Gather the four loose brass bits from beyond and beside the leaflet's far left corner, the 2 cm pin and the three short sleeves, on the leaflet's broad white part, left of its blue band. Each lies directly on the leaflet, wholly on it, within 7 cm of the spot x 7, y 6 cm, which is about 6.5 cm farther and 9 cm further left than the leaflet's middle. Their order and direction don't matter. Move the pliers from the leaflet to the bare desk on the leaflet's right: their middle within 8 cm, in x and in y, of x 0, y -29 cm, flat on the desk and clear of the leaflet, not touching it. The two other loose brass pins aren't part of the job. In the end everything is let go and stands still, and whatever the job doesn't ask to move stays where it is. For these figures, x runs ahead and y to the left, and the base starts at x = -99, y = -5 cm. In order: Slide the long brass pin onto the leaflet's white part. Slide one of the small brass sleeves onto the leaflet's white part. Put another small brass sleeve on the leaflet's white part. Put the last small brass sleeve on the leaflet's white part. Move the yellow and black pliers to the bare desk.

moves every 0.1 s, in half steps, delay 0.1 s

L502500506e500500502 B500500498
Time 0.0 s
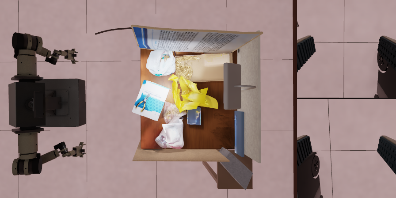C592 R332999131523597497498497400076e253969125 L313999351524597502500503400077e241964355 E500541

L510496522504502496500e500498508
L522490544508502490500e498494518
L530482566510504488500e496492526
L540474584514506484500e498490534
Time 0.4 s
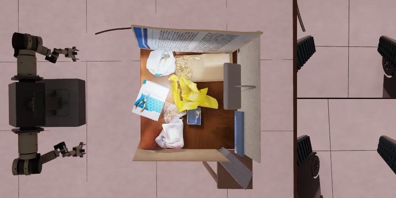C592 R332999131523597497498497400076e253969125 L317999360530595507498508400077e241963359 E500541

L554464598516508480500e498488542
L562452608518512478500e500484548
L574436614520516474500e500480552
L582420612522520474500e502476556
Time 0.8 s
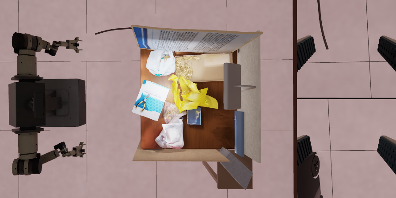C592 R332999131523597497498497400076e253969125 L332999384548586516492522403077e241959369 E500541

L590404606522524472500e506472562
L596388594522530470500e508468566
L598376578524536472500e512464566
L600368556524540472500e516462566
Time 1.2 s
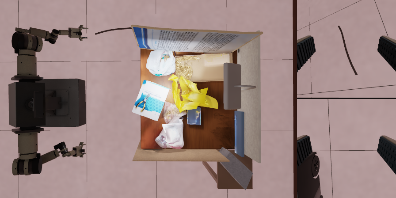C592 R332999131523597497498497400076e253969125 L351999403568572516479539410077e242954381 E500541

L598360532522546474500e522458568
L588360510524550480500e526452570
L578364486524554482500e530450566
L566372460524558486500e536450560
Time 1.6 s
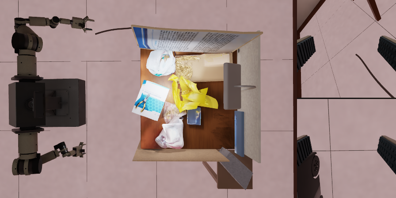C592 R332999131523597497498497400076e253969125 L375999406584554495456562435077e249943397 E500541

L550384446526558492500e540448558
L532396434526560498500e544446554
L516412430528560502500e548446550
L500428430528558506500e552446544
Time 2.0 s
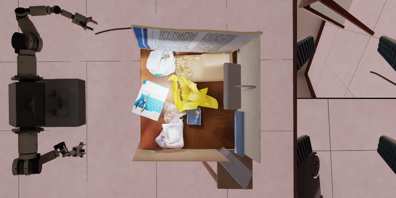C592 R332999131523597497498497400076e253969125 L382988394578555470438572469077e257933408 E500541

L486442434530556510500e554448538
L476456446534554512500e556448532
L468464458534550516500e558450528
L462470470536544518500e558452522
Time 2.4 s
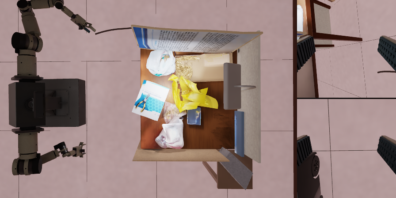C592 R332999131523597497498497400076e253969125 L376975379552573456427565522077e271920416 E500541

L462474484538540516500e556454516
L464476494536536516500e556458512
L466476506536530516500e556462508
L470474514536526514500e554464504
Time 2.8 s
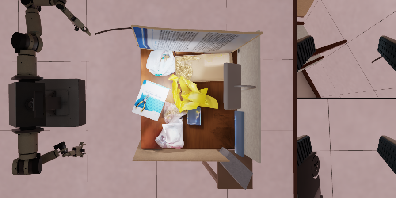C592 R332999131523597497498497400076e253969125 L368969378530590468432543559077e283910420 E500541

L476470518536524512500e552468502
L480470520534520510500e550470498
L486470520530516508500e546474496
L490468522528512506500e542478494
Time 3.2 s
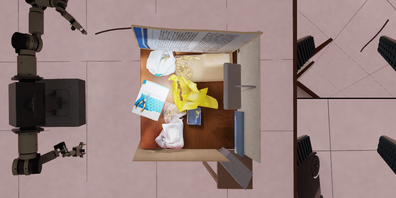C592 R332999131523597497498497400076e253969125 L363963382518598489439520577077e294904420 E500541

L492470520524510504500e538482494
L494474516520508504500e532486494
L496476514518504504500e530486494
L498482510514504502500e522490494
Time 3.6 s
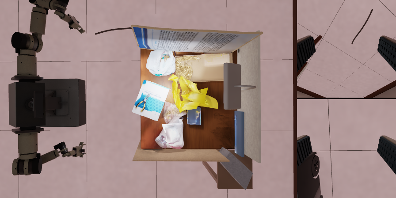C592 R332999131523597497498497400076e253969125 L361957386514599505444504583077e301900418 E500541

L498488506510504500500e514494496
L498494504e508498498
Le502500500
hold
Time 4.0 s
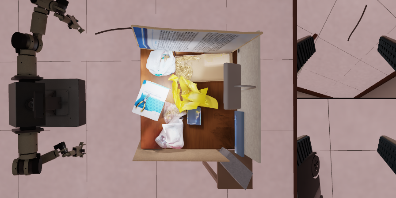C592 R332999131523597497497497400076e253969125 L361955387515598509445500584077e304899418 E500541

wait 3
B505500495
B510499489
B515499485
B518498483
B519498481
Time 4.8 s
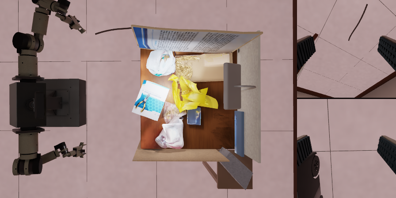C592 R333999129522597497496497400076e254969125 L366955385515598509447500585077e309899417 E500541

B520497481
B520497481
B520497481
B520497481
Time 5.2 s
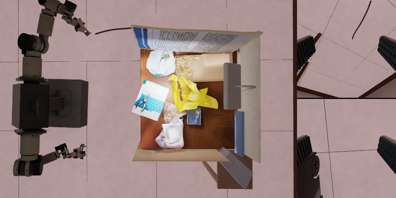C592 R334999126522597496492497400076e255969124 L376955380515598509450500586077e320899414 E500541

B520497481
B519497481
B519498481
B519498481
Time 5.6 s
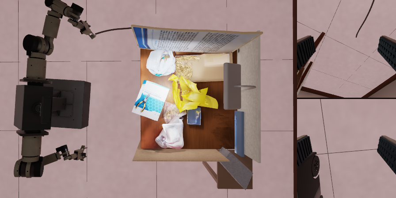C592 R334999122522597495489497401076e255969123 L386955375515598508453500588077e331899410 E500541

B520498481
B520497481
B520497481
B520497481
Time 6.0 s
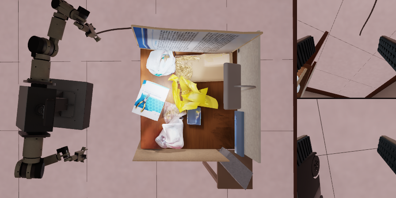C592 R335999118522597494485497401076e256969122 L395955369516598507456500590077e342899406 E500541

B520497481
B520497481
B519497481
B519498481
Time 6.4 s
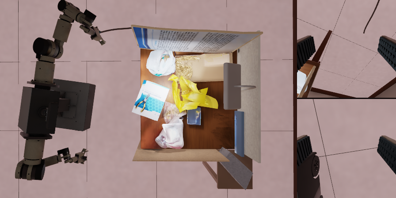C592 R336999114522597493482497402076e257969121 L405955363516598507459500591077e353899402 E500541

B519498481
B520498481
B520497481
B520497481
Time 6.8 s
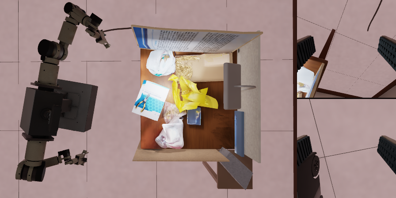C592 R336999111522597493479497402076e258969120 L413955357516598506462500592077e362899398 E500541

B520497481
B520498481
B520498481
B520498481
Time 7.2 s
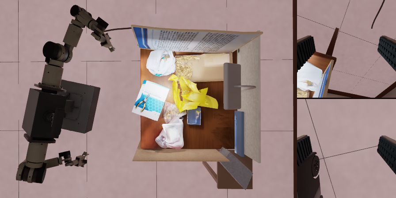C592 R337999107521597492475497403076e258969119 L422955351516598506465500594077e373899393 E500541

B520497481
B519497481
B519497480
B519498480
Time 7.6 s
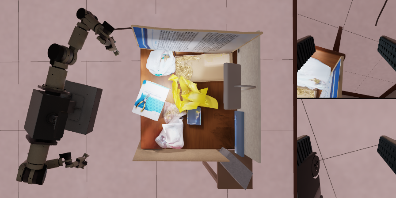C592 R337999103521597491472497404076e259969118 L431955344517598505469500595077e383899388 E500541

B520498480
B520498481
B520498481
B520498481
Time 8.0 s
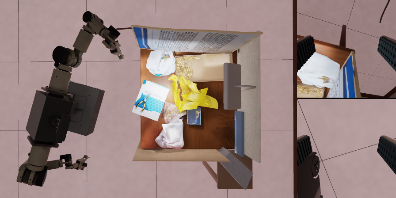C592 R337999099521597490468497405076e259969117 L440955335517598505472500596077e395899381 E500541

B520498481
B520497481
B520497481
B520497481
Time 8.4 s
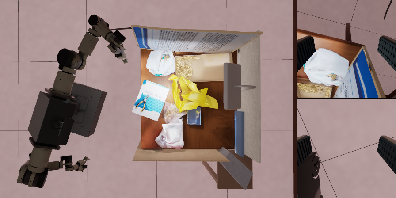C592 R337999096520597490465497406076e260969116 L447955329517598504475500597077e403899376 E500541

B520498481
B520498481
B520498481
B519498481
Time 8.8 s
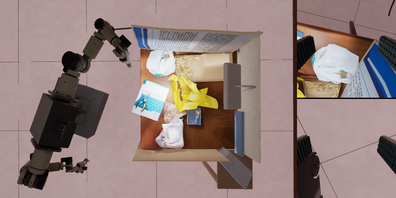C592 R336999091520597489461497408076e261969114 L456955320517598503479500598077e414899369 E500541

B519498481
B519498481
B520498481
B520498481
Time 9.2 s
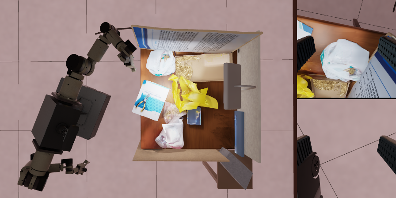C592 R336999088519597488458497409076e261969113 L464955312517598503483500599077e424899362 E500541

B520498481
B520497481
B520497481
B520498481
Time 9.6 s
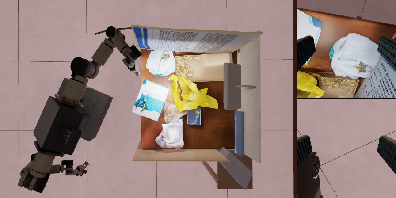C592 R335999084519597488455497411076e261969112 L470955304517598502486500599077e432899356 E500541

B520498481
B520498481
B520498481
B520498481
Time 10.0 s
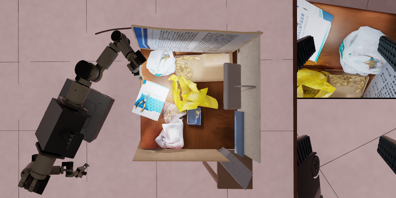C592 R335999080519597487452497412076e262969111 L477955295517598502489500599077e441899349 E500541

B520498481
B520498481
B520498481
B519498481
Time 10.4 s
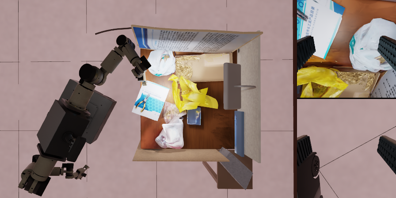C592 R334999077518597486449497414076e262969110 L484955287517598501493500600077e449899341 E500541

B519498481
B519498481
B520498481
B515498486
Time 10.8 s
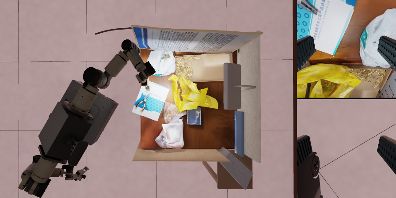C592 R333999073518597486446497416076e262969109 L491955276517598500497500600077e458899333 E500541

B510499491
B506500495
hold
hold
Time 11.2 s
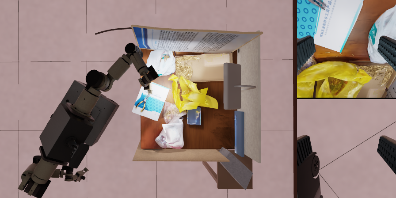C592 R332999071517597485444497417076e262969108 L494955271517598500499500600077e463899328 E500541

hold
hold
E735607
E735607
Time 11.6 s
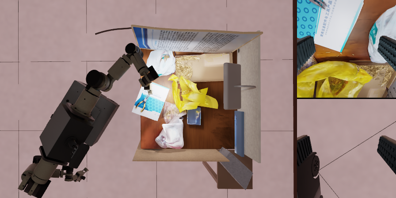C592 R332999071517597485444497417076e262969108 L494955271517598500499500600077e463899328 E511546

E689561
E619514
E547501
E509500
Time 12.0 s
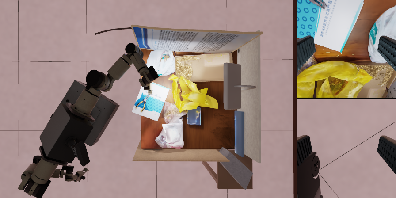C592 R332999071517597485444497417076e262969108 L494955271517598500499500600077e463899328 E546562

hold
hold
L511510495500498500460
L521520488500498500460
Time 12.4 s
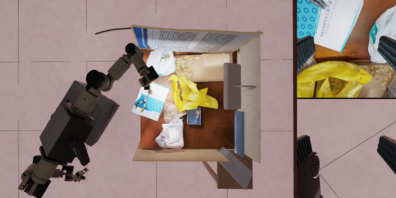C592 R332999071517597485444497417076e262969108 L495955271518598500499500600073e463899327 E547562

L541542479502496502466
L560562469502494504484
L571574464500490504500
L577580461500488504500
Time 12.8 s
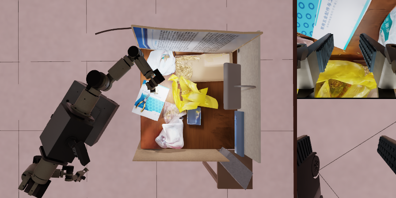C592 R332999071517597485444497417076e263969108 L509968264516599500493501600035e469899320 E547562

L577580461501488506500
L577580459501488506500
L571576462502492504500
L564572467502496502500
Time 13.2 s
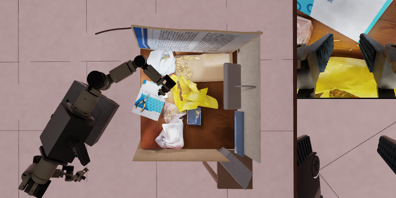C592 R332999071517597485444497417076e263969108 L524983256513599501485501599035e476900307 E547562

L539552480
L515536492
L506518497
hold
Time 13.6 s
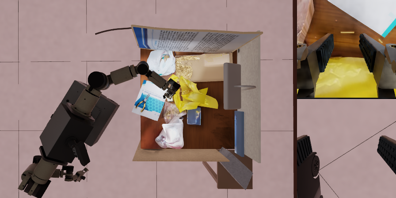C592 R332999071517597485444497417076e262969108 L532993252512599502484500599035e480903297 E547562

hold
hold
L500506502500500500495
L500512502500500500495
L500514502500500500495
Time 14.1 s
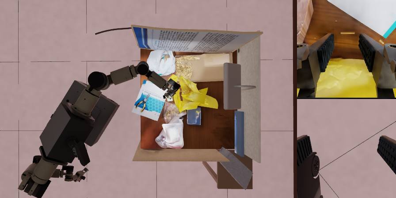C592 R332999071517597485444497417076e262969108 L532994252512599502484500599033e480904297 E547562

L500514502500500500495
L500510502
L500506502
L500504500500500500495
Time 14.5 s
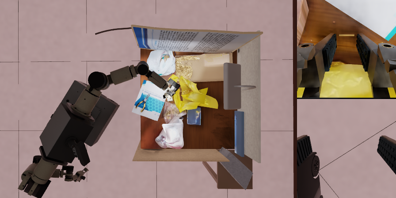C592 R332999071517597485444497417076e262969108 L532997252512599502484500599027e480905297 E547562

L500502500500500500495
L500500502500500500495
L500500502500500500495
L500500500500500500495
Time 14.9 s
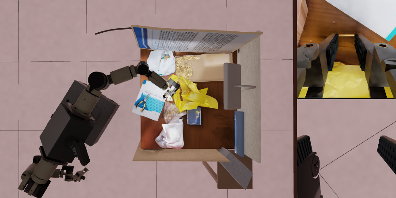C592 R332999071517597485444497417076e262969108 L532997252512599502484500599022e480905297 E547562

L500500500500500500495
L500500500500500500495
L500500500500500500495
L500502500500500500495
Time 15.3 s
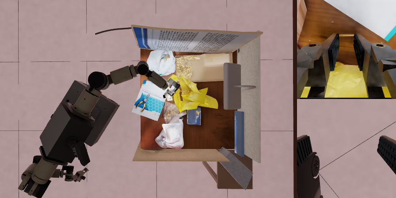C592 R332999071517597485444497417076e262969108 L532997252512599502484500599020e480905297 E547562

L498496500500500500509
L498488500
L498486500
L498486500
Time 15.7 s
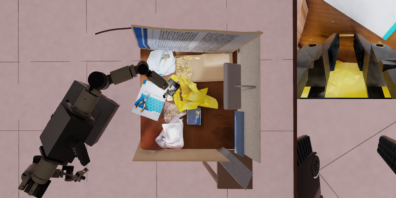C592 R332999071517597485444497417076e262969108 L532995253512599502484500599020e480904297 E547562

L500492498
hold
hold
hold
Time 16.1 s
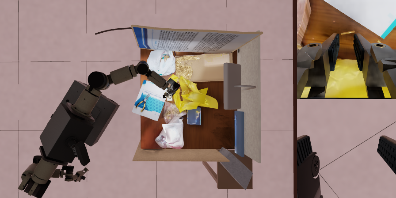C592 R332999071517597485444497417076e262969108 L532994252512599502484500599019e480904298 E547562

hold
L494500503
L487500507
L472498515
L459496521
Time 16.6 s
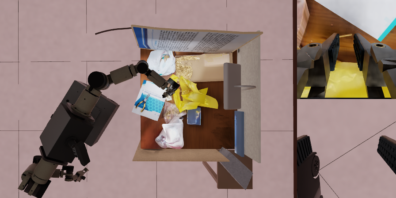C592 R332999071517597485444497417076e262969108 L528994254512599502484500599019e478904301 E547562

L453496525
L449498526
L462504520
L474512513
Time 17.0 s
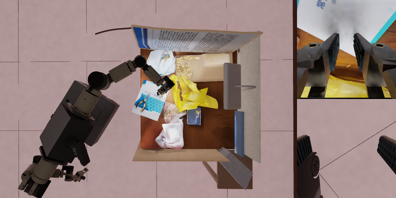C592 R332999071517597485444497417076e262969108 L519993259512599502484500599019e475904309 E547562

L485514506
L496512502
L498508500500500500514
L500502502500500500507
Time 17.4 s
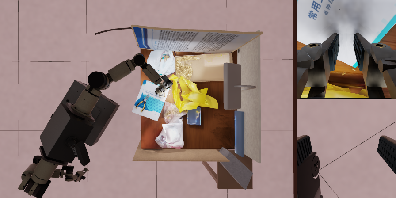C592 R332999071517597485444497417076e262969108 L517996260512599502484500599023e474905312 E547562

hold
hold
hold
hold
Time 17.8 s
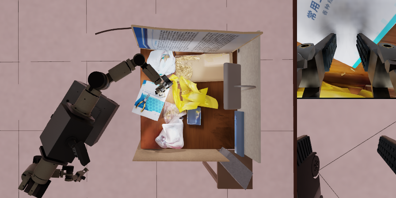C592 R332999071517597485444497417076e262969108 L517996260512599502484500599028e474905312 E547562

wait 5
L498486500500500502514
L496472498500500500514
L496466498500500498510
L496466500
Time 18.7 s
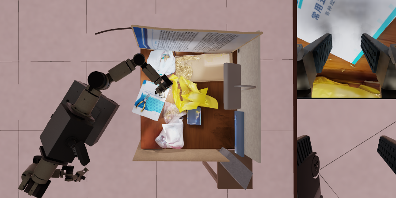C592 R332999071517597485444497417076e262969108 L516991260512599502484500599040e474903312 E547562

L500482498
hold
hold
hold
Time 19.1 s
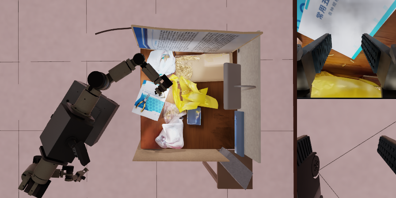C592 R332999071517597485444497417076e262969108 L516988260512599502484500599040e473903314 E547562

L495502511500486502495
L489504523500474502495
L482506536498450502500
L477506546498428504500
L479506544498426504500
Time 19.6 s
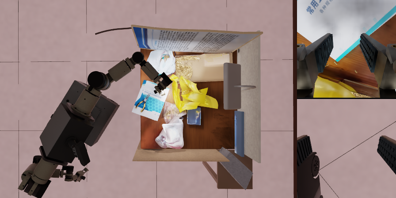C592 R332999071517597485444497417076e262969108 L513989266510599504454501589037e472903316 E547562

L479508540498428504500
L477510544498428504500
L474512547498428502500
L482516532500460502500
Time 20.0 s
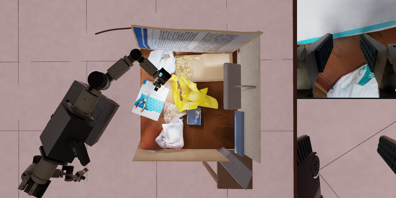C592 R332999071517597485444497417076e262969108 L508991276504600506412500548037e468905321 E547562

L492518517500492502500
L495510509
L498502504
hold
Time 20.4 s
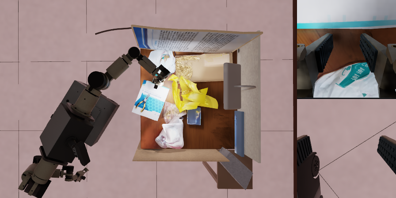C592 R332999071517597485444497417076e263969108 L506993280502600506408500538037e466905324 E547562

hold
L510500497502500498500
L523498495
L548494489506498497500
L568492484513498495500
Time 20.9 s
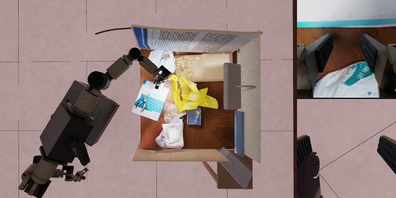C592 R333999071517597485444497417076e263969108 L510993279503600508407500538037e468905321 E547562

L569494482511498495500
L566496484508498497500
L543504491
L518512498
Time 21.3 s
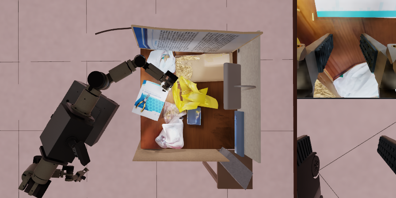C592 R332999071517597485444497417076e263969108 L524992276506599515407500536037e475903309 E547562

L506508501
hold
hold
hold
